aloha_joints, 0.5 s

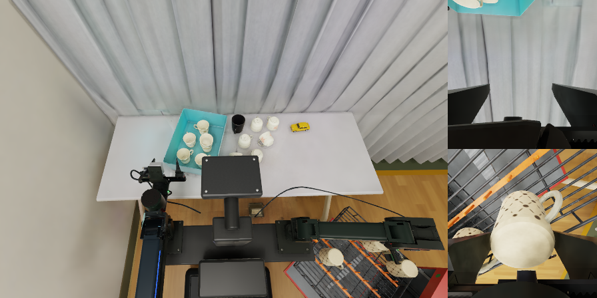R joints -95 160 100 -22 -1 -9, -27 -728 -90, 2 -17 -99, 100 9 1, 75. L joints 1 4 1 -2 2 0, 245 249 269, 100 1 -8, -1 100 0, 84. Camera -84 23 993, 47 0 -88, 0 -100 0
[0.013, 0.078, 0.021, -0.036, 0.032, -0.008, 1.00, -1.650, 2.786, 1.743, -0.383, -0.012, -0.164, 0.89]

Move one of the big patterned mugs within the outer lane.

[0.013, 0.078, 0.021, -0.036, 0.032, -0.008, 1.00, -1.649, 2.788, 1.753, -0.398, -0.009, -0.164, 1.00]
